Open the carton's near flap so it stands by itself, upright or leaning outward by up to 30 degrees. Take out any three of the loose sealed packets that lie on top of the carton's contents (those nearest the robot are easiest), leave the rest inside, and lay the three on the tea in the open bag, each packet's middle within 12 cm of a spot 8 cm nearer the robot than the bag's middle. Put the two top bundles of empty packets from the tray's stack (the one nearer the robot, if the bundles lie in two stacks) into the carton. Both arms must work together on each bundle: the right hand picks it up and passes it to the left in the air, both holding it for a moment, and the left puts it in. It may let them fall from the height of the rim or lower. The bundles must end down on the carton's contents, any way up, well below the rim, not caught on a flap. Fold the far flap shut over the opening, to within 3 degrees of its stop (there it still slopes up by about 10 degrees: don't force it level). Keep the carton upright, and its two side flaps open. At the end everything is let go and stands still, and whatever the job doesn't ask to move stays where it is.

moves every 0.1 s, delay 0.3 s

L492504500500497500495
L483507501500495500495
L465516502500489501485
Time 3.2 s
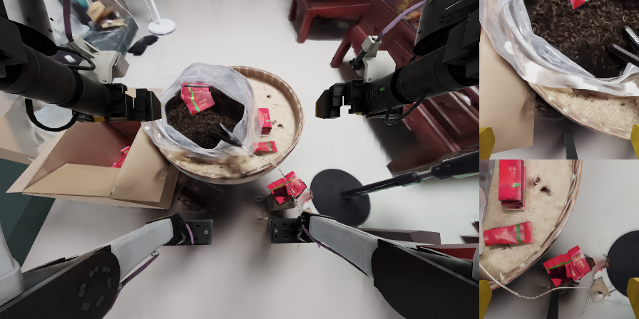C566 R565568312498588547600500504095 L439568308501589546600498503094

L451521503501485501487
L438527505502482501478
L431528508503481502484
L427530511503480502477
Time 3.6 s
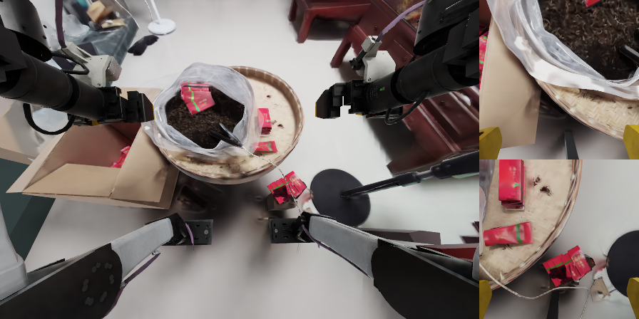C566 R565568312498588547600500504095 L433571307497589545599498512081

L426530512504480503485
L425529511504479504477
L423528510504478504484
L424527510504477504479
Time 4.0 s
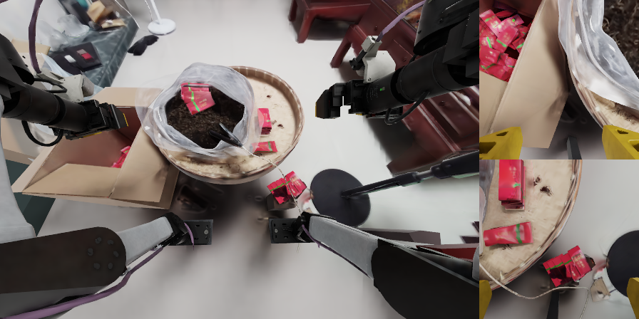C566 R565568312498588547600500504095 L411581308486590541594498535052

L426527509504477504486
L433522507504478504483
L438516507504480505490
L446508507505483506492
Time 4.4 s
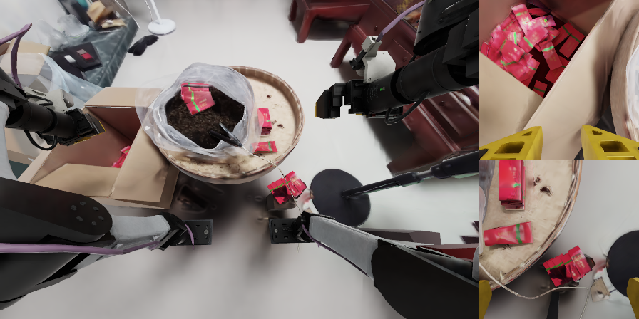C566 R565568312498588547600500504095 L389593311477590538583499555023

L452503507505485506500
L463501505504488505494
L470500504503490504500
L480498502502493503500
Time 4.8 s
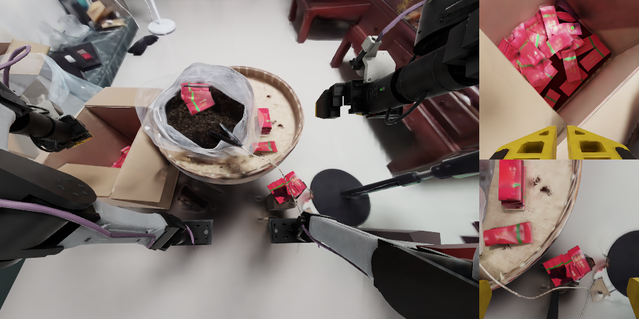C566 R565568312498588547600500504095 L372601313469589533572499569005

L486496501502496502500
L490495500502497502500
L491495501501497502500
L492496501501498502500
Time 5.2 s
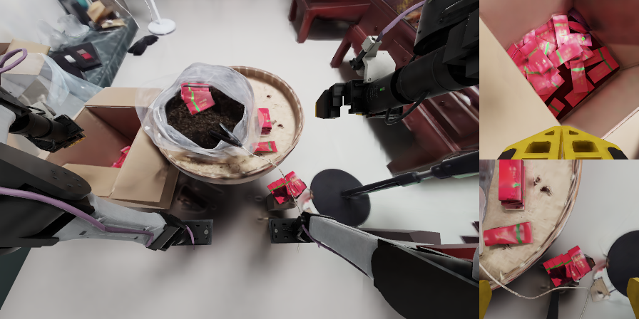C566 R565568312498588547600500504095 L366603314465588532567500574000

L492496501
L494498501
L496499500
L497500500
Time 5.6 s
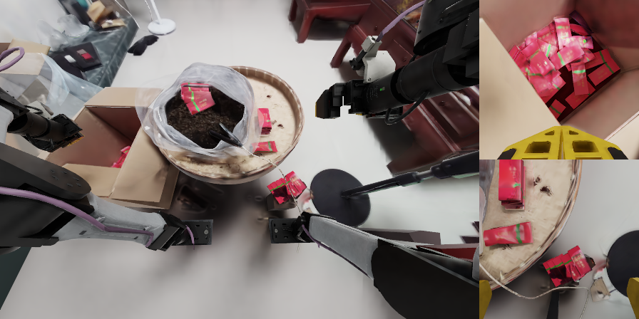C566 R565568312498588547600500504095 L365602314464588532566500575000

hold
hold
hold
hold
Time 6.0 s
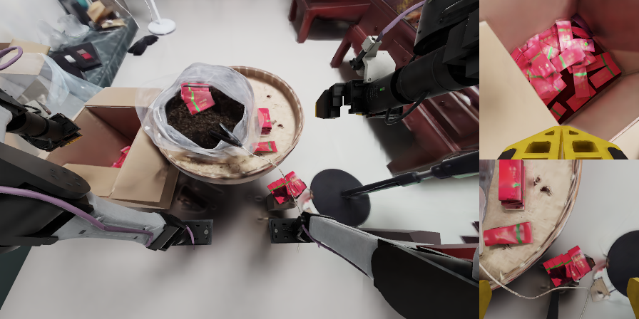C566 R565568312498588547600500504095 L363602314463587532565500576000

hold
L495513500493502502500
L490526500485504504500
L486537500479506505500
L485541499475507506500
L487537500474509507500
